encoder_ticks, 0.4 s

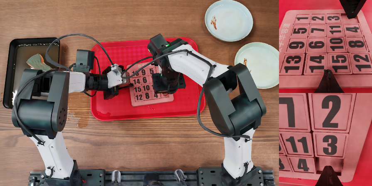R joints 30 120 80 -58 -7 21, 292 -59 31, -18 4 -98, 12 -99 -7, 0. L joints -7 117 49 -2 56 67, 323 67 27, 8 -85 -52, -100 -10 0, 0. Camera 14 28 918, 30 0 -95, -2 -100 -1
2391,3417,2960,1389,1963,2291,0,1965,3376,2608,2022,2689,2805,0

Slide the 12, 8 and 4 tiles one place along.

2453,3289,2710,1880,1719,2399,0,1966,3387,2605,2007,2651,2809,0
